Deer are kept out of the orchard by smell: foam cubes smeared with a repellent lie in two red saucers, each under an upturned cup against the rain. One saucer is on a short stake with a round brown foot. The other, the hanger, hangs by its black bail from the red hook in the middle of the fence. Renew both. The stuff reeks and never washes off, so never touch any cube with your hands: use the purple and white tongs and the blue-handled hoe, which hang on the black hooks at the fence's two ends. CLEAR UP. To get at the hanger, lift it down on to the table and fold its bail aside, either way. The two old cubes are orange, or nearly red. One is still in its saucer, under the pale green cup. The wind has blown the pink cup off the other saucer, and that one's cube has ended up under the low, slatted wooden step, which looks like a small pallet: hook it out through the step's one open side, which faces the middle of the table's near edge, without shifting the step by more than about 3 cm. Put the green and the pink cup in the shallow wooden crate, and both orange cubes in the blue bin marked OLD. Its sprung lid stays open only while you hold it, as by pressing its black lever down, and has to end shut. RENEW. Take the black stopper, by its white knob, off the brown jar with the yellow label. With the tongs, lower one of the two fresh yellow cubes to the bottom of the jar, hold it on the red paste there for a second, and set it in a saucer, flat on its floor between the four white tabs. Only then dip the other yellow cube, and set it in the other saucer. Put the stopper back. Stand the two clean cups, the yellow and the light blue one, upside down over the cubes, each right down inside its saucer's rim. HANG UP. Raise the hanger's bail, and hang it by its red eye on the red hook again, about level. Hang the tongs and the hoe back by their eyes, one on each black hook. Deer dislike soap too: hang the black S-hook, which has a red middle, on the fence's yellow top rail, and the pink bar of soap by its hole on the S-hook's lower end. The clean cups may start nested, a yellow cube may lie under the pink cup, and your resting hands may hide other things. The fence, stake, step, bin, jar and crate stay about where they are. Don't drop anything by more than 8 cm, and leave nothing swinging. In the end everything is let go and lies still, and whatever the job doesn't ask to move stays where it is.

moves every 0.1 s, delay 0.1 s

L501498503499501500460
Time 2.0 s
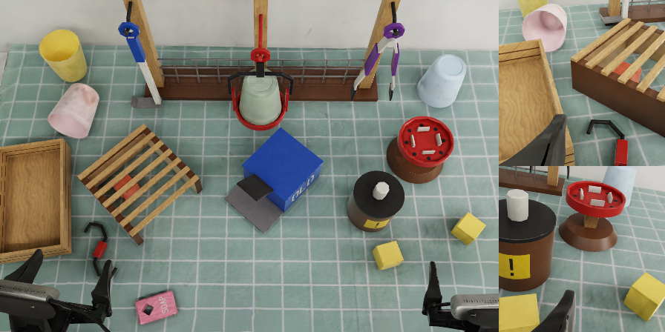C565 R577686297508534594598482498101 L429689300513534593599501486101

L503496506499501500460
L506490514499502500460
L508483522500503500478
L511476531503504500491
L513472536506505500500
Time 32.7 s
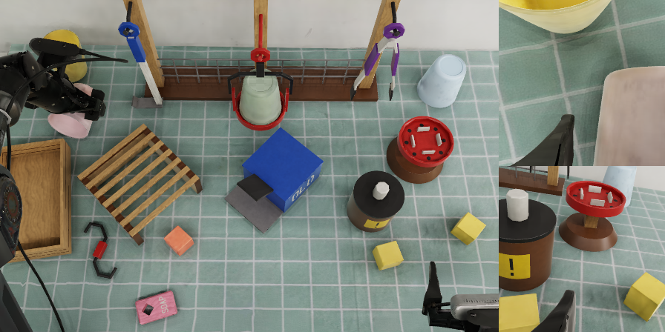C565 R577686297508534594598482498101 L413709378508594533598500479092

hold
hold
hold
hold
L500500500500499500463
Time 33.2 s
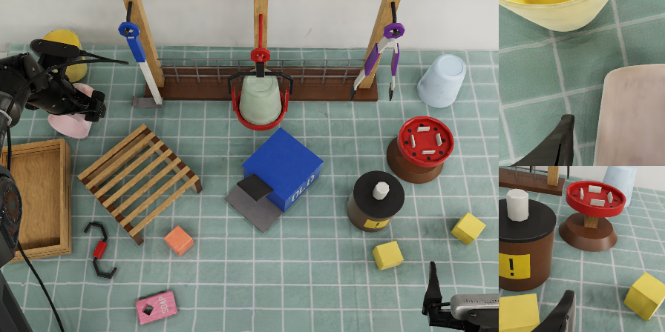C565 R577686297508534594598482498101 L413709377508594533598500478092

L500500500500499500463
L500500500500499500476
L500500500500500500489
L500500500500500500489
L500500500500500500489
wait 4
L500490500
L500480500
L499464499500499500490
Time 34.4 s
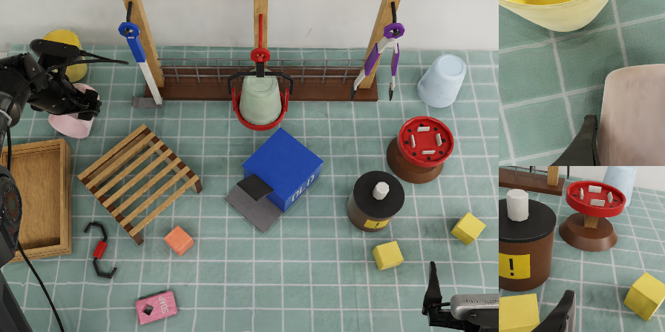C565 R577686297508534594598482498101 L413709377508594533598499478066

L498448498
L488446480501490499490
L478452461501481498490
L470473442500477499490
L466490432499478501490
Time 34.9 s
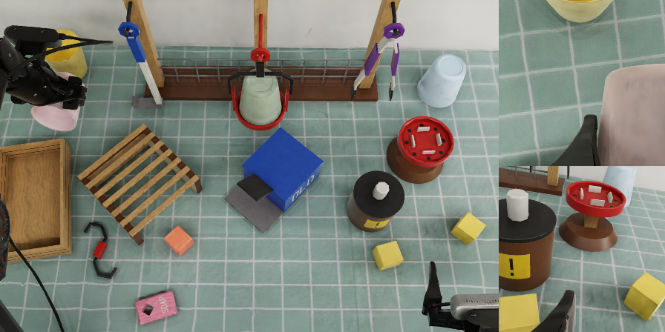C565 R577686297508534594598482498101 L410693370506594534599497490066

L468502432500481502490
L470505436501482503490
L479516458502488503490
L487526479502493502490
L493531495502497502490
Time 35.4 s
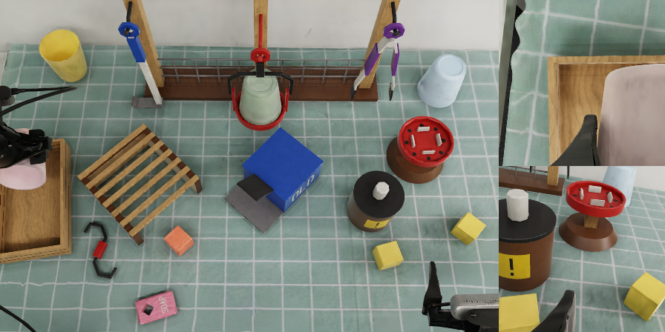C565 R577686297508534594598482498101 L399697345496595532599499515066

L496530501
L498525502
L498520502
L499511502
L499505502
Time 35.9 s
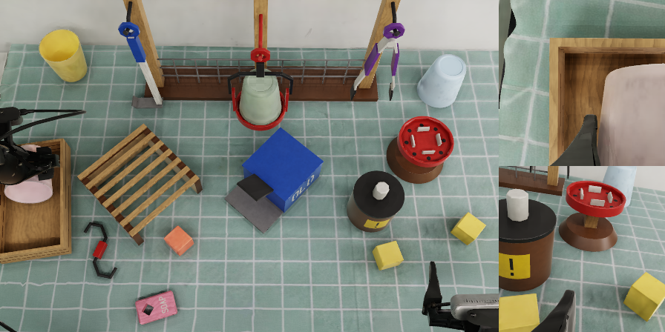C565 R577686297508534594598482498101 L397707344494594533599501516066

L499502501
hold
hold
R496498503499498501460 L500501500500500500514
R492497507499495501460 L500501500500500500514
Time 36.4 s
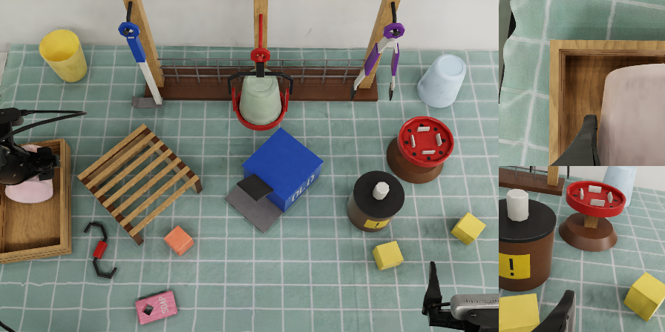C565 R577686297508534594598482498094 L397708344494594534599501517067

R482493515499490502460 L501494497500500499510
R474488521499486503475 L502486494
R467483527501484504488 L503473489
R463480530503484504500 L503461485
R458479533505484504500 L502460487
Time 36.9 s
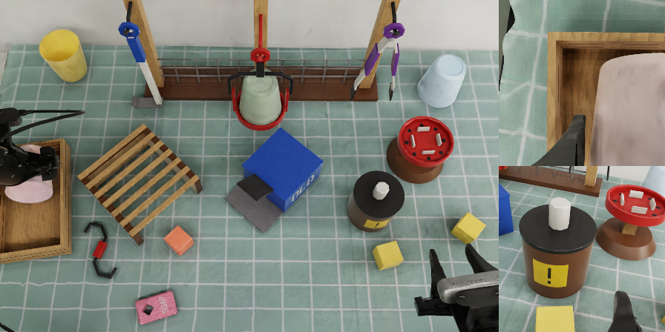C565 R569685304492539592598486515043 L398704342495594533599499517078

R454479534506484504500 L501464489
R448479536508485506500 L500477493
R442480537509486507500 L499486496
R439479541509492508500 L498491498
R438477544508497509500 L498491499
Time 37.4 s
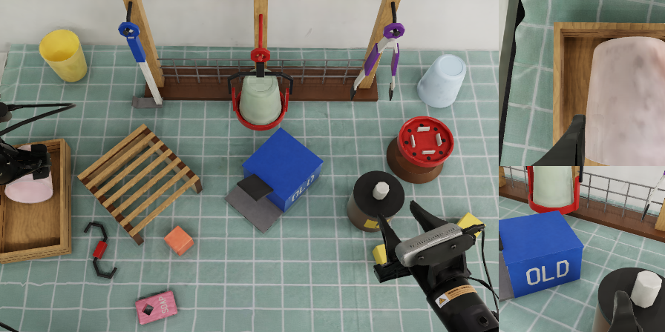C565 R548680318468532589593491537043 L399696339496594533599499517078

R440476545507505508500 L498491499
R441478545506510507500 L498491499
R442479543505516505500 L498493500
R444482543505521504500 L498496500
R448484540504522502500 L499498500
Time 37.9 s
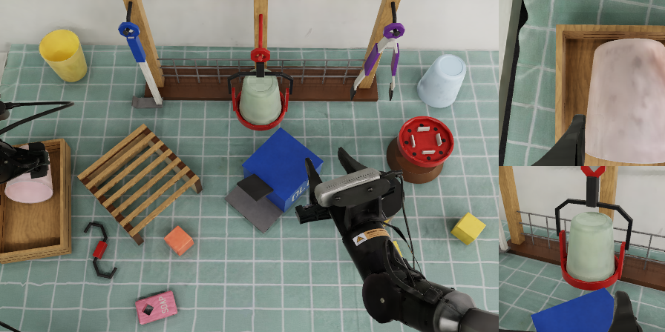C565 R522673337473523593596498528043 L399694339495594534599499516078

R454487537503523502500
R462490536502521501500
R468493536502519501500
R481499535501512500500
R492503532501506499500
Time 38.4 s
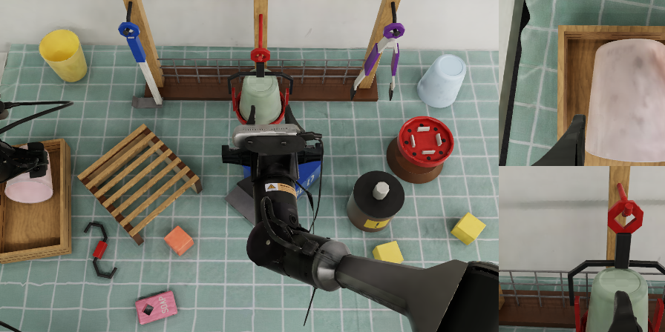C565 R504668353499518598600501500043 L399694339495594534599500516078

R498504521
R500503512
R497501505
R496500502
R496500502
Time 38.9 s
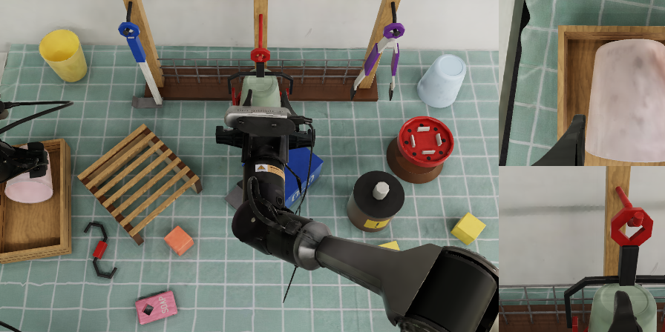C565 R504669359504518598600501495043 L399694339495594534599500516078

R497500502
R498500501
hold
hold
hold
